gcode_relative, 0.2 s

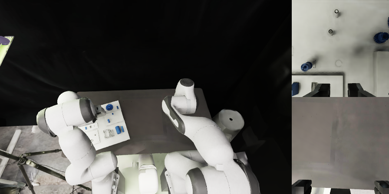R 331 -251 311, 1 -1 -100, 2 -100 1, 78. L 414 362 73, 3 1 -100, 29 -96 0, 22. Camera -178 -7 1208, 57 -4 -82, -6 -100 1

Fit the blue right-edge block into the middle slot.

T2 G91 G1 X33.2 Y-44.6 Z0.1 A0.1 B-0.1 C0.8 S28.2
